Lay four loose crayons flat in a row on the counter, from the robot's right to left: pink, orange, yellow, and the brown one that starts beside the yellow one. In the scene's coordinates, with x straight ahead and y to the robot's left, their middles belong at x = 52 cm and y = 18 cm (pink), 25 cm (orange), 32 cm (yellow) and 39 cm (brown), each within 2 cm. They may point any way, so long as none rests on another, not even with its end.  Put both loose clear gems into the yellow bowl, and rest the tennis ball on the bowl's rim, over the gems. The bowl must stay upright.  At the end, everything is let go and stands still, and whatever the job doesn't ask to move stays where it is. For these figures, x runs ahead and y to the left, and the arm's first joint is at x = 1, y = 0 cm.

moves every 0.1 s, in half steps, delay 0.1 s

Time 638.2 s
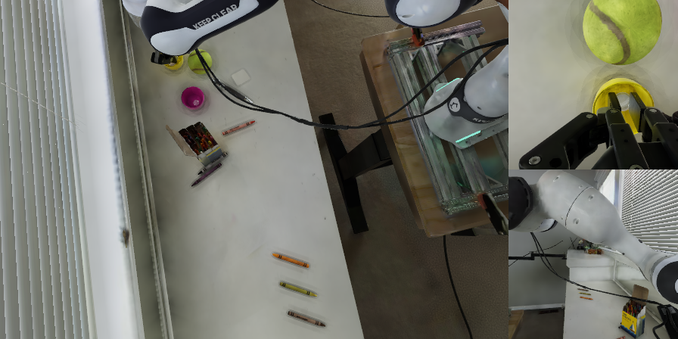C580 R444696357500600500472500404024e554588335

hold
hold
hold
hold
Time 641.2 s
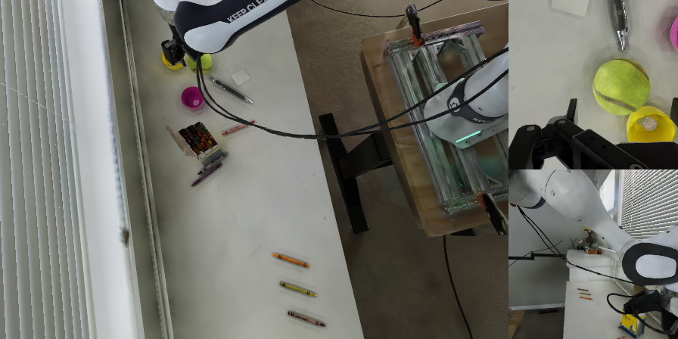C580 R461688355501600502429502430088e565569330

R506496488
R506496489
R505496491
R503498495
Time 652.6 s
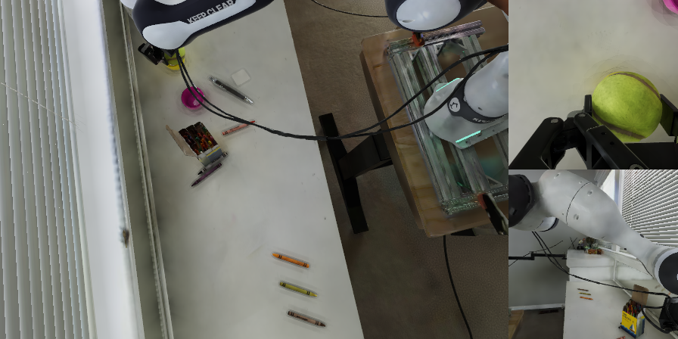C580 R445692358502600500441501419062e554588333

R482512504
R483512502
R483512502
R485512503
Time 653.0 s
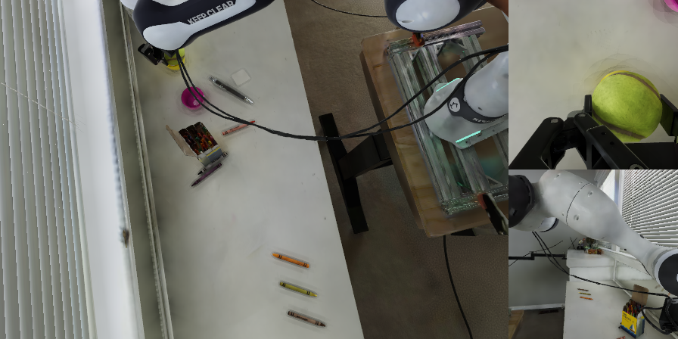C580 R444693358501600500441501419062e554588333

R488510501
R490504502
R493504501
R495504502
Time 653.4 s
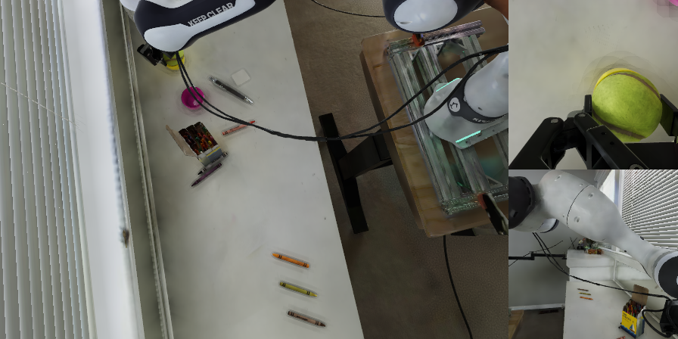C580 R443694358500600500441500419062e554589333

R496504500
R498504499
hold
hold
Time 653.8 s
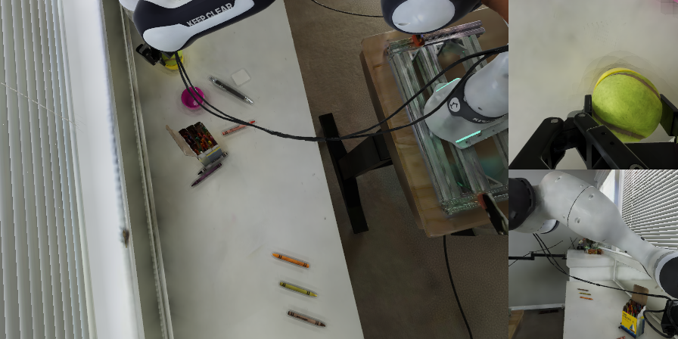C580 R442694358500600500441500419062e554589333

hold
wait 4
R503502499500500500518
R503502499500500500518
R503502499500500500518
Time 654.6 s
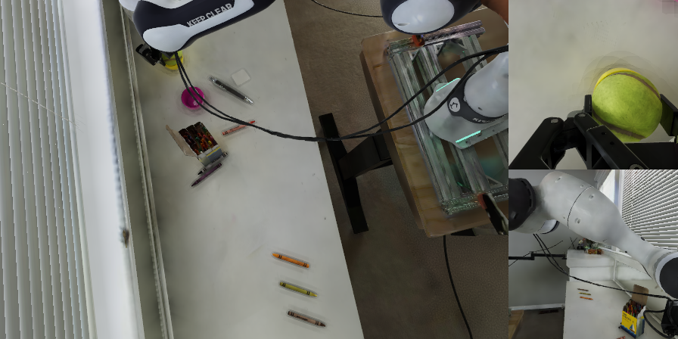C580 R442694358500600500441500419068e553590333

R500500500500500500512
R498490499
R497484501
R497484501
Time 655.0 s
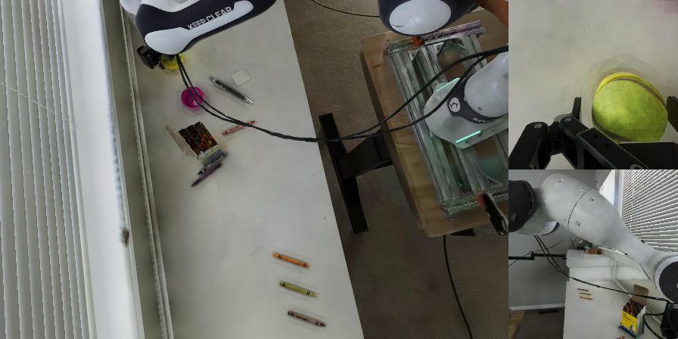C580 R443696358500600500441500419081e553590333

R500488500
R503490499
R505494498
R505496498
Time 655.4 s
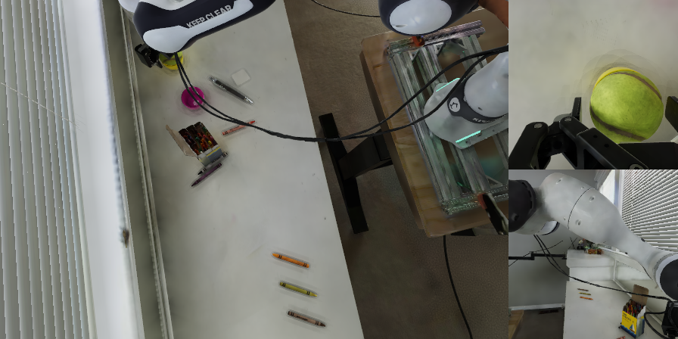C580 R442694358499600500441500419081e553590333

R507498499
R508480497
R508460497
R524434481499490497500
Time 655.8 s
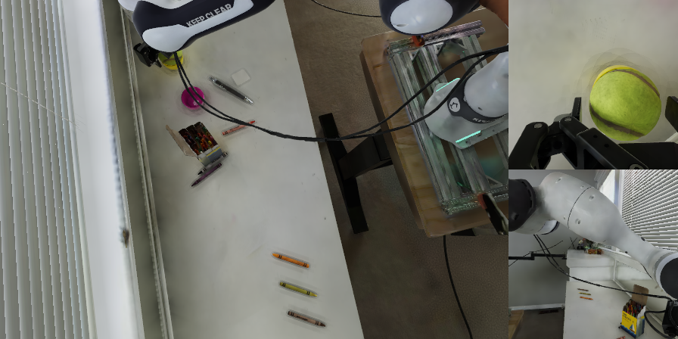C580 R441691358498600501441500419081e555587333

R544416464499480497500
R565432444498466495460
R584454431499458493460
R583480440501460494460
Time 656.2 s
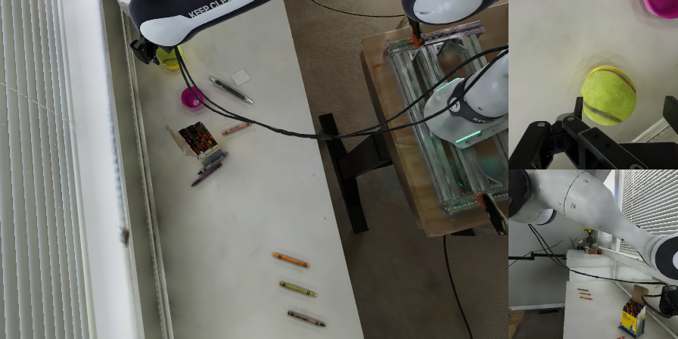C580 R446681350499600500452499412063e559579331

R583496440502458496460
R582502442500456500466
R571504451500460500475
R573500448502458501485
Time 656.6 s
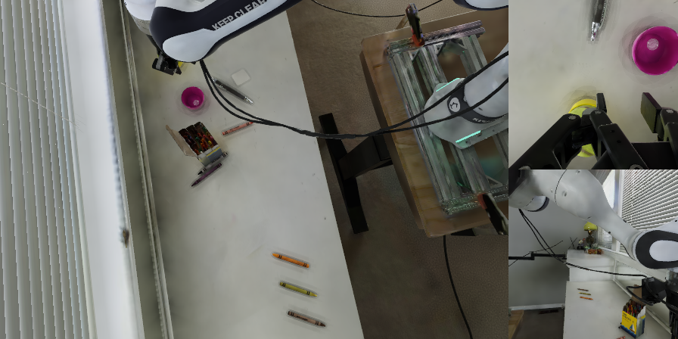C580 R456682341501600500470500405027e565569328

R573496446501456503494
R563496452501460503500
R568494448501460503500
R569494446501456503500
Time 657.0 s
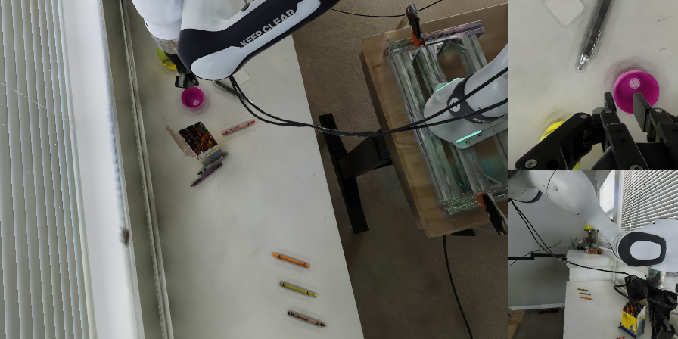C580 R464682333501600499486500401024e570563326

R561496453501460503500
R564496450501458503500
R565494448501456503500
R557494455502462505500
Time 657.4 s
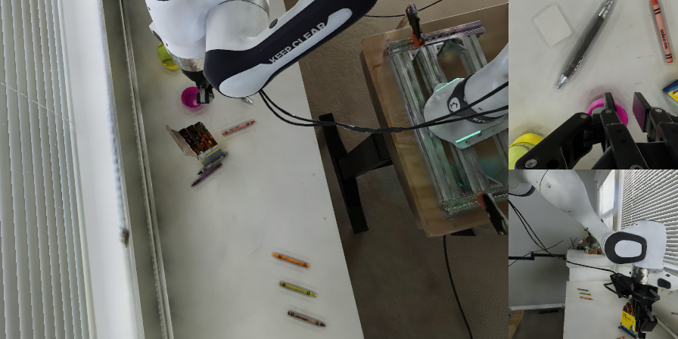C580 R473682324502600499505499400024e575558324

R557498451502460505500
R561504448502456505500
R554506454500460504500
R545524462501468503500
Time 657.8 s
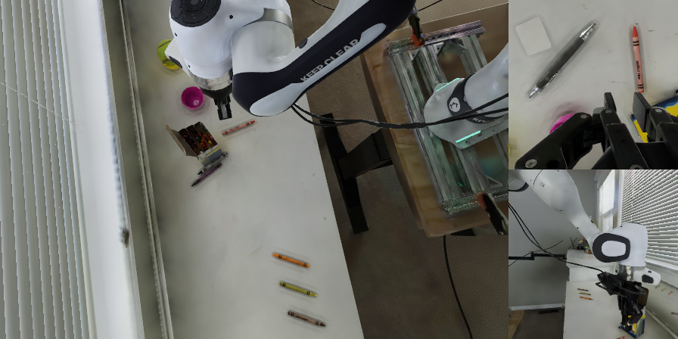C580 R481683315502600500524499403024e580554322

R534538475501474503500
R523546483500478504500
R514546487500482504500
R506540489500484504500
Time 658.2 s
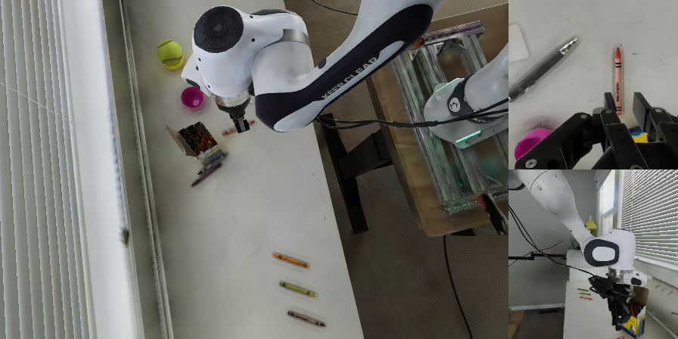C580 R487689311502600500533500406024e581553321

R497528494500488504500
R490526497498490504500
R485524499498492504500
R484526501498494504500
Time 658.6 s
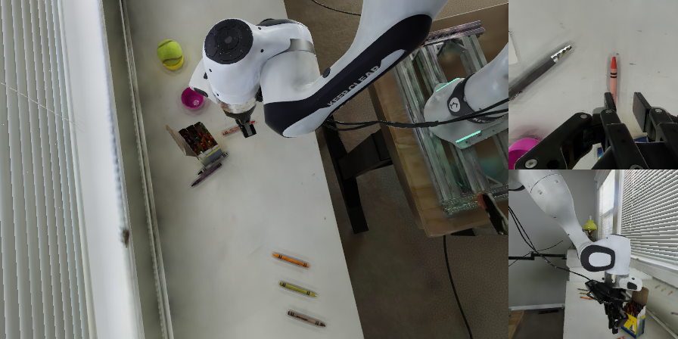C580 R489692310501600500536500407024e580554321

R484528501498496504500
R483528502
R483528502
R484524505
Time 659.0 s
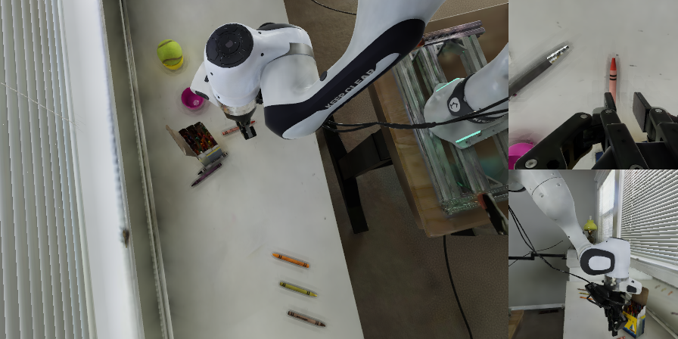C580 R489695310501600500537499407024e579555321

R484518505
R483514507
R483510507
R483508507
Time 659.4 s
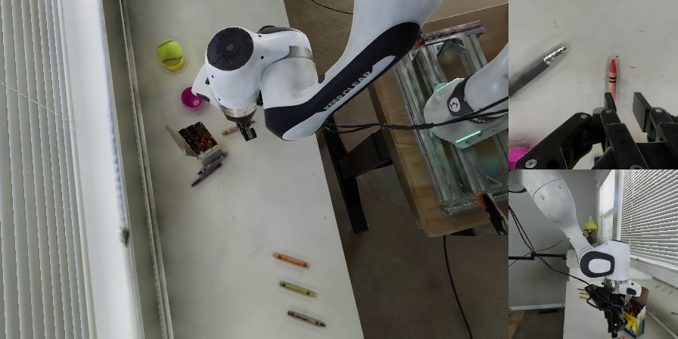C580 R489696310502600500537499407024e578555321

R483508507
R483508507
R485508508
R487506504
